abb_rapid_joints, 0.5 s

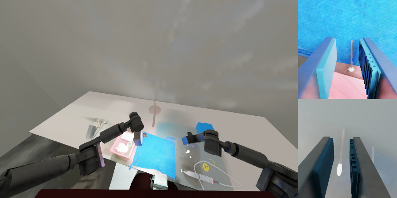R joints 135 -62 21 102 36 -84 -123, 367 -287 19, 30 5 -95, 15 -99 0, 15. L joints -124 -105 151 -72 -24 98 23, 365 81 38, 0 -5 -100, -100 -5 0, 21. Torso joints 194. Base. Camera 56 1 701, 78 2 -62, 1 -100 -2
T_ROB_R: MoveAbsJ [134.5,-61.6,21.1,101.9,36.4,-83.9,-123.5], vmax, fine, tool0;
T_ROB_R: g_MoveTo 15.2;
T_ROB_L: MoveAbsJ [-123.6,-105.1,150.8,-72.3,-23.7,98.2,23.0], vmax, fine, tool0;
T_ROB_L: g_MoveTo 21.2;
Set_torso [194.0];
Set_base [0.0,0.0,0.0];

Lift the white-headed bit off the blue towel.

T_ROB_R: MoveAbsJ [133.4,-59.4,30.4,114.3,44.9,-88.3,-117.6], vmax, fine, tool0;
T_ROB_R: g_MoveTo 15.0;
T_ROB_L: MoveAbsJ [-121.5,-104.9,151.8,-70.4,-22.2,95.1,22.9], vmax, fine, tool0;
T_ROB_L: g_MoveTo 11.6;
Set_base [0.0,0.0,0.1];
